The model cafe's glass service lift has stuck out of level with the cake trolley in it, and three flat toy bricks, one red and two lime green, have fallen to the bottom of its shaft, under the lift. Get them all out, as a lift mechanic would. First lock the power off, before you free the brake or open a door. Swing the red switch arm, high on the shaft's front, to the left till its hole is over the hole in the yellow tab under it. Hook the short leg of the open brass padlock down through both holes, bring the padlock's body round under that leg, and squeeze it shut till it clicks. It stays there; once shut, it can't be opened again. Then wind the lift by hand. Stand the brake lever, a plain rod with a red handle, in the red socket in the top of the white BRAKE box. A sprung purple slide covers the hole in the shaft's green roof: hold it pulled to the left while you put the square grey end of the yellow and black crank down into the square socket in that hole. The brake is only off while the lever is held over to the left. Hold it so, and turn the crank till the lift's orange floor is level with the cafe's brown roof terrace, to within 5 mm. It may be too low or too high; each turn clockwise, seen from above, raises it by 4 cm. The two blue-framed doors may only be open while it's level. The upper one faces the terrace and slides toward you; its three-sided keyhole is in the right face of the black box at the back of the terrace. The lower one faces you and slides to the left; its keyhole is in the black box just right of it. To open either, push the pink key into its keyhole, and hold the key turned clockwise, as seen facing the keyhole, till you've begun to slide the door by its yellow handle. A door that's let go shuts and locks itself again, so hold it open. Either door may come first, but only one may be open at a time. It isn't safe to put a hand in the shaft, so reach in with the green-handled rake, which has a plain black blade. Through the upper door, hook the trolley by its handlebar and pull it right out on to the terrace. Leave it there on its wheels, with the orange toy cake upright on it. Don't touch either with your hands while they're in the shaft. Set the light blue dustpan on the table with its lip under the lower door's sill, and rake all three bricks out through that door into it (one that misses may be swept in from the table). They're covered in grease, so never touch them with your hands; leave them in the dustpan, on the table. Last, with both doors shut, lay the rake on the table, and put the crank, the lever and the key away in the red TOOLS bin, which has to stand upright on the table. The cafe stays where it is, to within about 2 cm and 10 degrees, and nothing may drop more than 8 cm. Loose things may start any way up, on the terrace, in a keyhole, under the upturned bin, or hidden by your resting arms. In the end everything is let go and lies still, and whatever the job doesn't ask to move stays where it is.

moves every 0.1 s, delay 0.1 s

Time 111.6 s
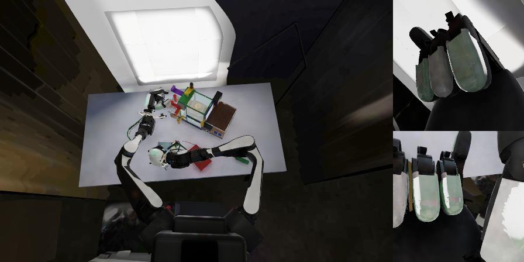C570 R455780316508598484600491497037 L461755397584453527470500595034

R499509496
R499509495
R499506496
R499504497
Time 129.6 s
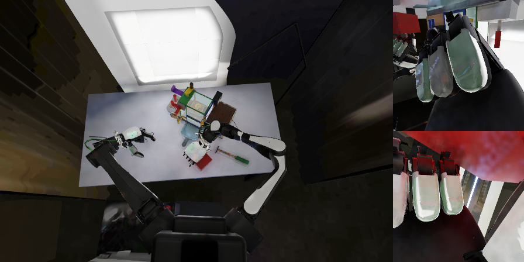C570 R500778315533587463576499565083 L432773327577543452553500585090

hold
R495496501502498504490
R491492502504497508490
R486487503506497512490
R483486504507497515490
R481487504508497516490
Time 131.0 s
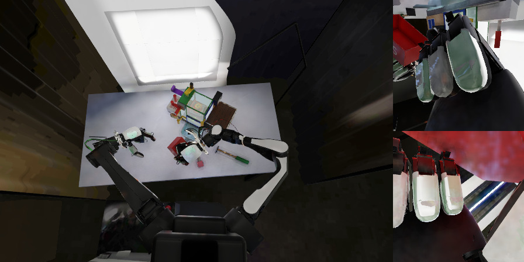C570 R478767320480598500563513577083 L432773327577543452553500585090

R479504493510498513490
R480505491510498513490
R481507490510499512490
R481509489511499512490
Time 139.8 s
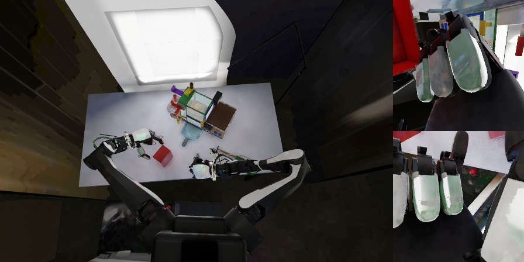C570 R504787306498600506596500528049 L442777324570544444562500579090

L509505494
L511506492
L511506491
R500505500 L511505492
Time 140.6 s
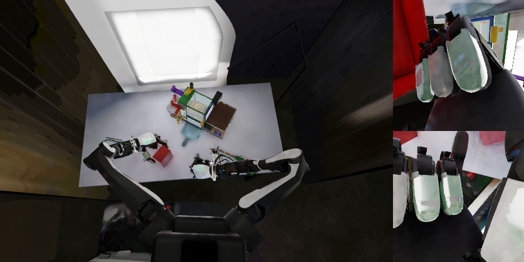C570 R505791307499600508596499528049 L449781319570545444562501578090

R498511496 L504501498499500499460
R498508496 L501500500500500500460
R498507497 L500500500500500500460
R499505497499500500460 L500500500500500500460
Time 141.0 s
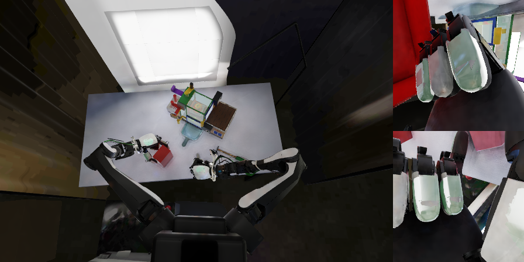C570 R504794306498600508596500528049 L450781318570544444562501578083

R499504498499500500460 L500500500500500500460
R499503497499500499468
R500502498499500499474
R500502498499500499474
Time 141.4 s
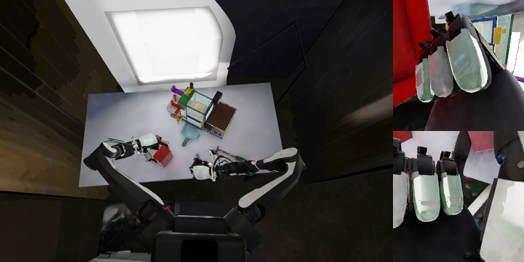C570 R504794306498600508596500528031 L450781319570544444562501578082

R500502498499500499474
R500493498
R500486498
R500486499
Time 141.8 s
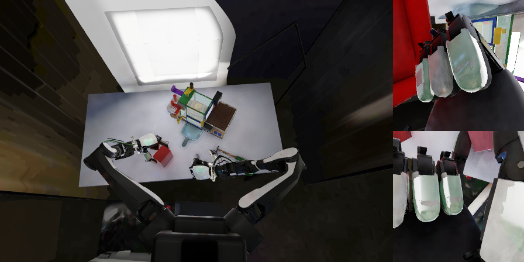C570 R504794305499600505596499528031 L450781319570544444562501578082

R500481503 L500495500
R499477503 L500490500
R499482503 L500488500
R499489504 L500488501
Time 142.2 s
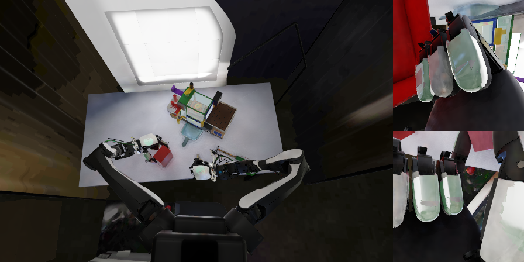C570 R505789305500600504596499528031 L450781318569544443563502578082

R500496503 L500487502
R499498501 L500490502
R499498501 L500493501
R499498500 L501495501
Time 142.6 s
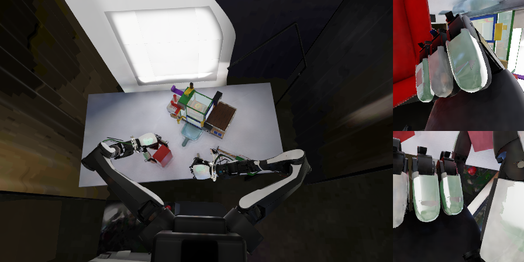C570 R505787305500600505596499528031 L450778318569545443563502578082

R499498500 L501496501
R499498500 L500496501
R499498500 L500496501
R498498500 L500496501
R498498500 L500496501
R498498500 L500496501
R499498500 L500497501
R498498500 L500498501
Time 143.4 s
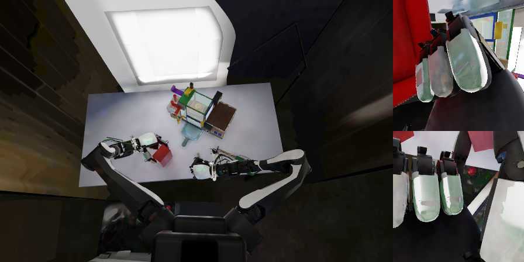C570 R505787306500600506596498528031 L450778318569545443563502578082

R498498500
R498498500
R499498500
R499496504500503504490 L497496502504500503490
R499493509500505506490 L493493504508501506490
R500492512499509509490 L488490505511501510490
R502491517500512510490 L486489505514501512490
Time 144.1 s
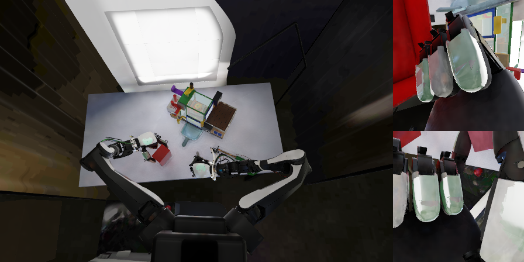C570 R504785308493600506597505523031 L449776319566553446564499577082

R503492516499514511490 L486490505514501513490
R502492515500514511490 L486492504513501514490
R500492513500514511490 L486495504513501514490
R498492511500514511490 L487495504514502513490
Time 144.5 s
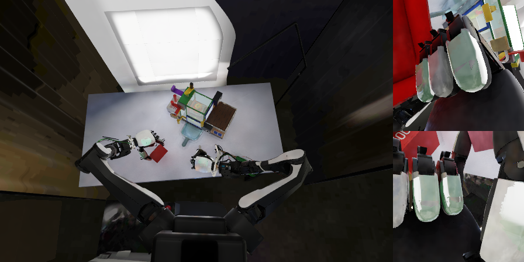C570 R505781316480597511598519504031 L444773322554574459566493574082

R496492509501515510490 L487497503514502513490
R494493507500515510490 L488498503513502513490
R492492504500514511490 L488500503512502514490
R489490503501514511490 L488500504513502514490
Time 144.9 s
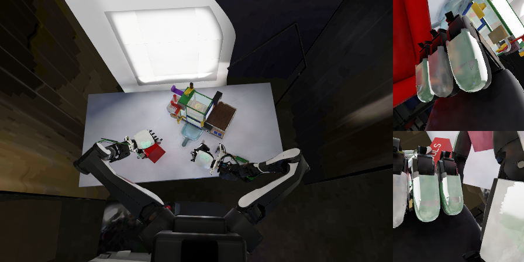C570 R506778322473594520593531483031 L438772325538589476571489570082

R488490502500514512490 L488503504512501514490
R486490502500514513490 L488507503511501514490
R488491502501513511490 L489511502511501515490
R490493502500512510490 L490514501511501516490
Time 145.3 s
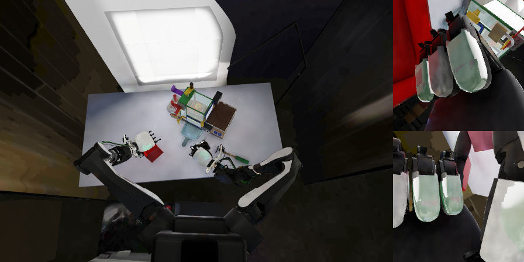C570 R505774326466589531583544465031 L434774328519598494575489566082

R495496507499507507490 L492515499510502515490
R500497513500503504490 L494516496510502513490
R503497512 L493515494511501513490
R503496508 L493514493511501513490
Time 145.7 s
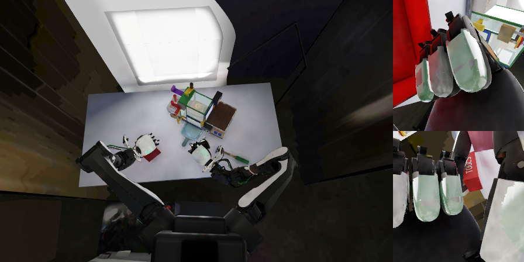C570 R504774328462587532576549457031 L429778331497599514578493562082

R501497503 L493512491510501513490
R499497501 L491511491509500513490
R499497501 L492513490506500510490
R499498501 L494516491503500508490
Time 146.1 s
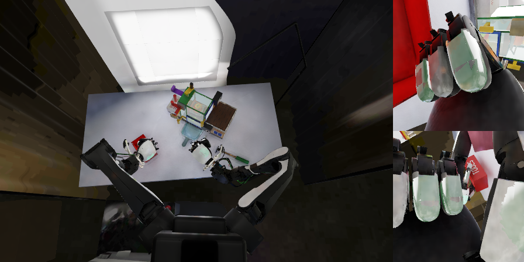C570 R505773329463587533576549457031 L424781330479593531580498560082

R499498501 L498519494501500504490
R499498501 L501520495
R499498501 L501513497500501500518
R499497501 L500507498499500500518
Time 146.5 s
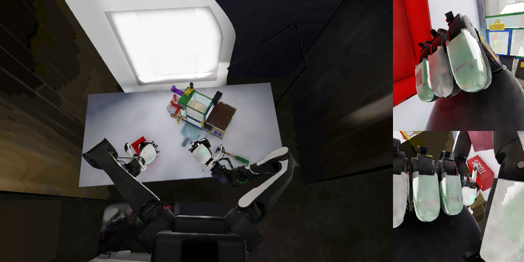C570 R505773329463587533576549457031 L424786328475590535580500560082

R499498501 L500506497498500501514
R499498500 L500505497499500501509
L500504497499500501507
L500504497499501501506
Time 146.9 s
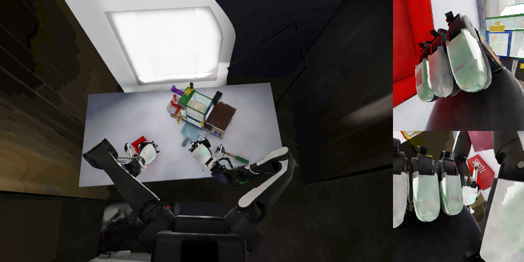C570 R505773329463587534576549457031 L424787328475591534580499561088

L500503497499501501505
L500503498499501501505
L501495496499501501505
L502486495499501501505
L502481495499501501505
L501482496499501501505
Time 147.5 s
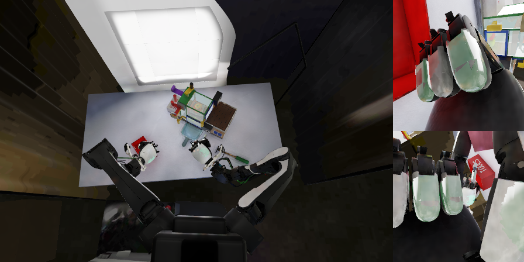C570 R505773330463586534576549458031 L424783328475591534580499560089

L501486496499501502505
L500492497
L500495496
L500495496
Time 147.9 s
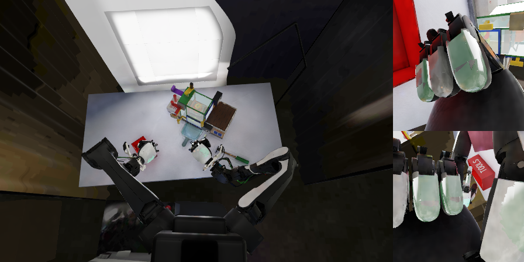C570 R505773330463586534576549458031 L425778327475590534580499560090

L501494496
L501493497
L500494496
L500495496
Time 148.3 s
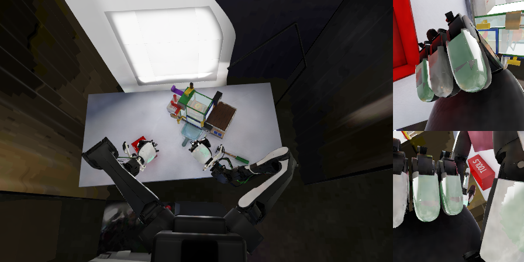C570 R505773330463586534576549458031 L425775326475590534580500560090

L500498497
L500500498
L500502498
L500502497
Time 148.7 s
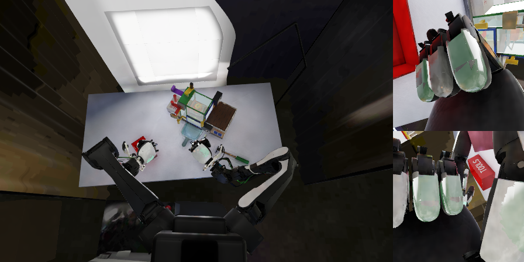C570 R505773330463586534576549458031 L425774326474590534580500560090

L500502497
L500502498
L499503498
L499503498
L500503498
L500502497
L500502497
L500503498
L499503498
R502500504499499500490 L499502498
R504499508498498501490 L500502497
R507498513498498500490 L500503497
R510498515 L499503498
R509498513 L500503498
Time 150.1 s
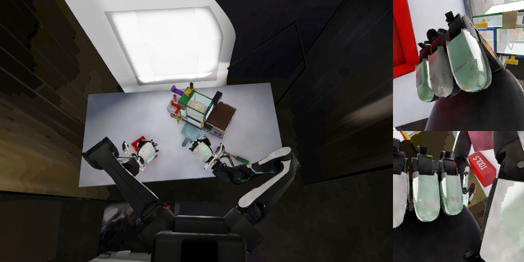C570 R505773331460587529576550458031 L425774326475590534580500560090

R507499510 L500502498
R505500508 L500502498
R505500507 L499503498
R505501508 L499502498
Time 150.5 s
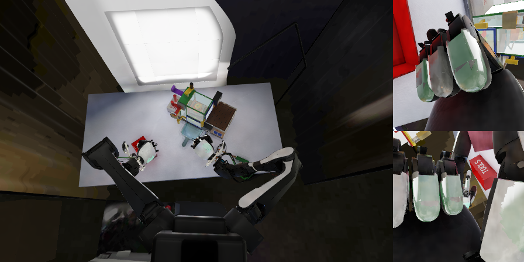C570 R507772334460587530576549458031 L425774326475590534580500560090

R505500508 L499502497
R505501508 L500503497
R503500506 L499503498
R503501504 L500503498
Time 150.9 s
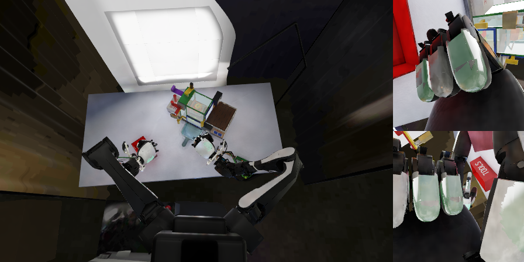C570 R508772336460587530576549458031 L425774326475590534580500560090

R502501502 L500502498
R501501502 L500502497
R501501501 L499503498
L499503498
L499503498
L500502498
L500502497
L500503497
L499503498
L500503498
L500502498
R502501504 L500502498
R504500507 L499503498
R505500510 L499502498
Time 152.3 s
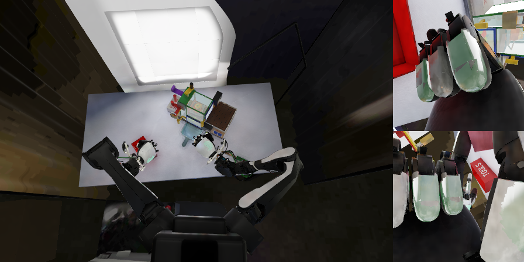C570 R509772337460587530576549458031 L425774326475590534580500560090

R506500512 L499502498
R505499510500500499526 L500503497
R503499505500500499526 L500502498
R502499503501500500519 L500503498
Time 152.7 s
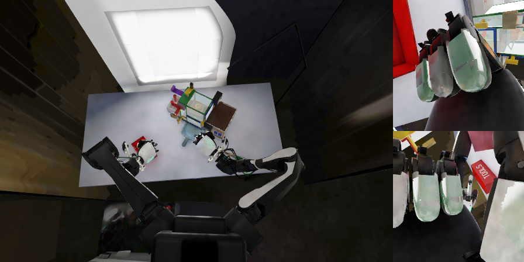C570 R510772339460587530577549459034 L425774326475590534580500560090

R501499501501500500512 L499502498
R501500501500500500509 L499502498
R501501500500500500507 L499502498
R501501500500500500506 L500503498
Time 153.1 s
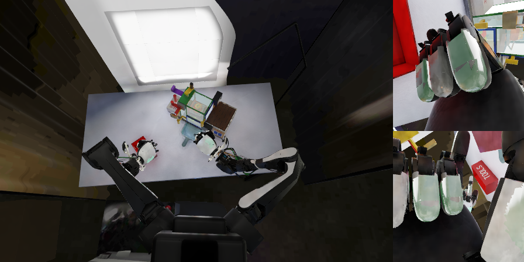C570 R510772340460587530577549459044 L425774326475590534580500560090

R501500500500500500505 L500503498
R500500500500500500505 L500502498
R493500486500500500505 L499502498
R486500473500500500505 L499503498
R485502474498499501505 L499502498
R487500478497492496493 L500502497
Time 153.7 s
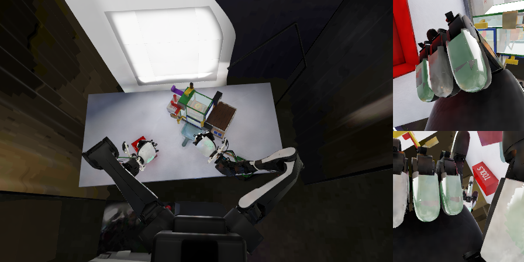C570 R509771337462586533576550459044 L425774326475590534580500560090

R493494486500488489493 L500503498
R503490494502487485500 L499503498
R510486502503488484500 L499503498
R517487505504489483500 L500502498
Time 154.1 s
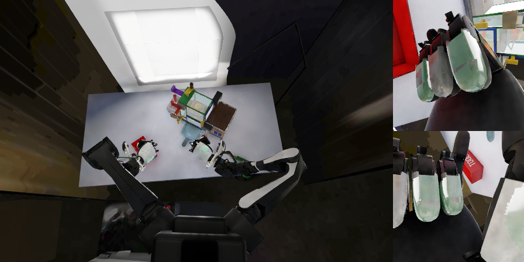C570 R506771331470592525588537471044 L425774326475590534580500560090

R519487506504489483500 L500502498
R518489504504489483500 L502494501500503501500
R516490502504490482500 L503486505501506502500
R511490503505490483500 L507488512504512504460
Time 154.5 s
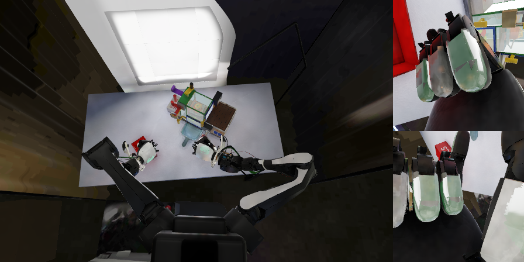C570 R510769330488596524598515488044 L426773326475591535581500559090

R505489503505489484500 L510494519507517505460
R502490506506491483500 L511500521507518505461
R499491509508492482500 L510503521507518506477
R495494507508494483500 L513503521508518506489
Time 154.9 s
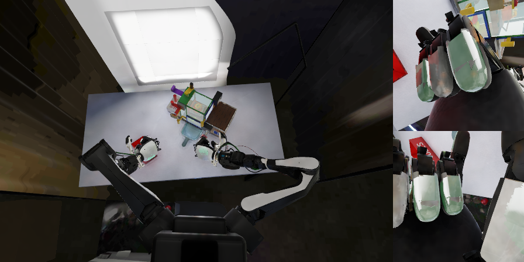C570 R514767331509596528600490502044 L431769333481586548592498539050

R491497505508496483500 L513504522508518505500
R487498501509495482500 L514504522508517505500
R481500494508494482500 L514504523509517506500
R479501492508495483500 L515504523509517506500
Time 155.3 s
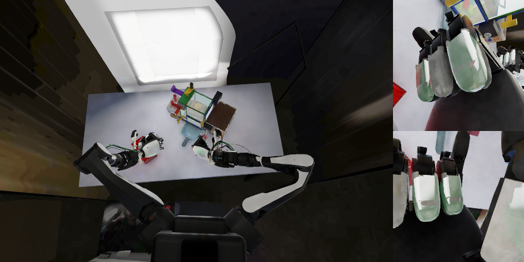C570 R515767334533587538593463503043 L438769341491578561599500514043

R478501492509496484500 L514504522509517506500
R478503493510496484500 L513503523509517506500
R478505495510496483500 L514503524509517505500
R478508495510496483500 L514502525510517506500
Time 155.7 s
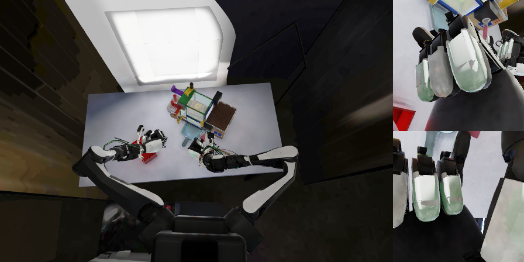C570 R512766334553571547581441497042 L445769349503570571599506489043

R479511496510497483500 L515502526510517507500
R479513498510497483500 L522504521511516506500
R480515499510498484500 L529506517512516506500
R481515501508498486500 L533509509510514504500
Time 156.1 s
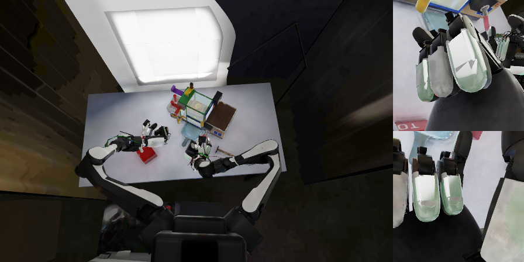C570 R509767333569548555563424487038 L452769356516560578593517468043

R483515502506497489500 L531508505508510502500
R485514504505497493500 L526508502506508502500
R486513505503497495500 L520507502505507502500
R487512505501497498500 L512505501503504502500
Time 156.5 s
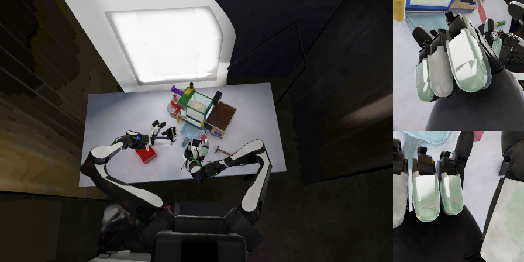C570 R508768333576530557549416478035 L463771357526553580587522457043

R488512506501497499500 L509505504502502501500
R489511506501496499500 L508505506503502501500
R489512506500496499500 L508506506503502501500
R489511507500496499505 L507507505
